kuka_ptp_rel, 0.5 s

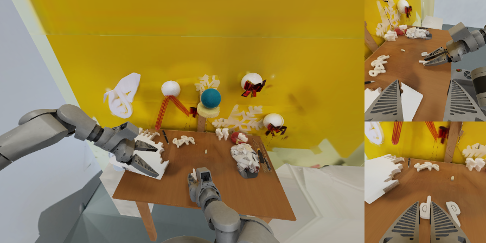R joints -68 -28 -36 -130 32 -35 -42, 459 -30 28, 82 17 -55, 20 -98 0, 26. L joints 38 69 17 -116 -30 31 -63, 444 135 150, 11 -69 -72, -99 -16 0, 119. Base. Camera 48 24 646, 81 0 -59, 0 -100 0

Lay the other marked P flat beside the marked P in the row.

R: PTP_REL {A1 0.52, A2 0.12, A3 -0.54, A4 2.16, A5 -0.74, A6 1.98, A7 0.97}
R: GRIP(43.3)
